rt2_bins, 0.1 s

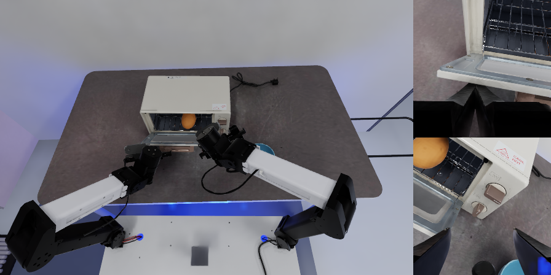R 315 -80 201, 78 0 -63, 32 -86 40, 65. L 317 197 126, 86 13 -49, 16 -99 1, 0. Camera -108 -38 865, 54 1 -84, 0 -100 -2

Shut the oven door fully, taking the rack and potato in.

0 129 127 128 120 124 132 68 135 128 133 129 129 128 255
